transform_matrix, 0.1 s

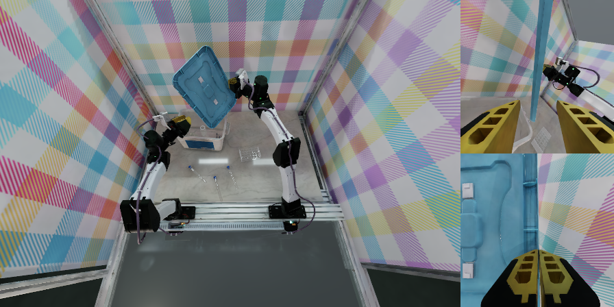R 573 0 426, 60 80 7, 77 -60 21, 0. L 360 212 390, 78 -60 18, -61 -64 47, 50. Camera -173 -3 963, 51 1 -86, -1 -100 -2
right matrix: -0.214 0.773 0.598 0.573 0.074 -0.597 0.799 0.000 0.974 0.215 0.071 0.426; gripper: 0.000
left matrix: 0.169 -0.606 0.777 0.360 0.476 -0.640 -0.603 0.212 0.863 0.472 0.180 0.390; gripper: 0.050

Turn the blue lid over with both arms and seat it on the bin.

right matrix: -0.180 0.774 0.607 0.579 0.082 -0.603 0.793 0.001 0.980 0.193 0.045 0.413
left matrix: 0.168 -0.608 0.776 0.359 0.475 -0.640 -0.604 0.211 0.864 0.470 0.181 0.390
